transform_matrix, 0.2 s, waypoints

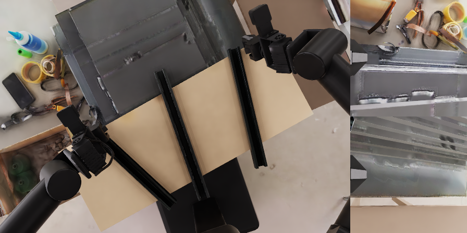R 561 -330 15, 48 9 -88, 17 -99 0, 0. L 460 238 15, 38 6 -92, 17 -98 1, 0. Camera 401 -39 910, 0 2 -100, -33 -94 -2
right matrix: 0.863 0.172 0.475 0.561 0.149 -0.985 0.087 -0.330 0.483 -0.004 -0.875 0.015; gripper: 0.000
left matrix: 0.908 0.174 0.382 0.460 0.163 -0.985 0.062 0.238 0.387 0.006 -0.922 0.015; gripper: 0.000

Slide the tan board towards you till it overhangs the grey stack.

right matrix: 0.868 0.167 0.467 0.565 0.145 -0.986 0.082 -0.329 0.474 -0.003 -0.881 0.017
left matrix: 0.911 0.173 0.375 0.464 0.162 -0.985 0.062 0.240 0.380 0.004 -0.925 0.017
